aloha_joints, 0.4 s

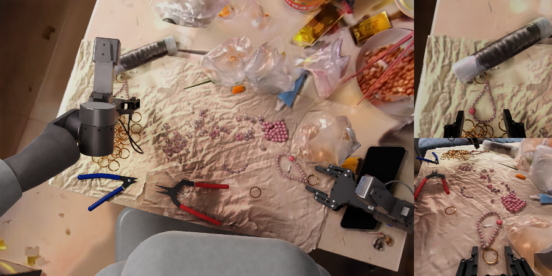R joints 14 48 -90 -46 43 -58 18, 238 -232 16, 42 79 -44, 88 -47 0, 39. L joints -34 39 80 -85 -91 21 44, 412 190 43, 42 -3 -91, -10 -100 -1, 60. Camera 102 3 1277, 18 0 -98, -2 -100 0
[-0.588, 0.675, 1.390, -1.478, -1.591, 0.370, 0.772, 0.86, 0.237, 0.831, -1.575, -0.811, 0.753, -1.008, 0.308, 0.56]

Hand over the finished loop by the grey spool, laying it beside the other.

[-0.582, 0.641, 1.391, -1.406, -1.588, 0.365, 0.736, 0.86, 0.237, 0.831, -1.575, -0.811, 0.752, -1.008, 0.308, 0.56]
